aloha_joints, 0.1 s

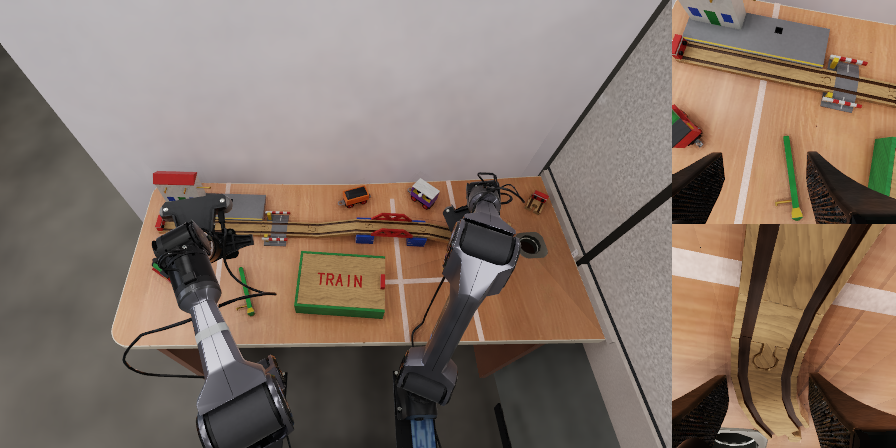R joints -23 117 -74 -24 41 -108, 360 -378 19, 8 -33 -94, 97 22 1, 52. L joints 28 63 -53 -8 59 19, 243 245 199, 46 8 -88, 18 -98 0, 53. Camera -130 13 921, 50 -1 -86, -2 -100 0
[0.487, 1.105, -0.918, -0.142, 1.021, 0.335, 0.53, -0.405, 2.037, -1.290, -0.425, 0.719, -1.880, 0.52]

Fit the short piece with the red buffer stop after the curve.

[0.487, 1.105, -0.918, -0.142, 1.021, 0.335, 0.54, -0.386, 1.960, -1.309, -0.381, 0.819, -1.898, 0.52]
